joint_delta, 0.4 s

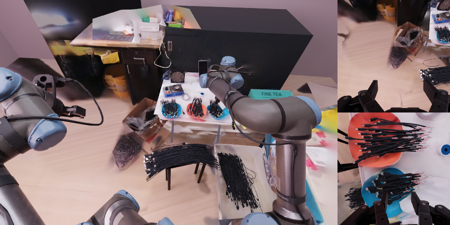R joints -84 -130 -68 -70 90 -68, 765 -357 101, 5 2 -100, 96 -27 4, 50. L joints -45 -53 -109 -86 72 40, 370 366 426, 49 2 -87, 2 -100 -1, 88. Camera -83 16 921, 68 -4 -74, -5 -100 0

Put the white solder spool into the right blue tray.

R521345760438501828501
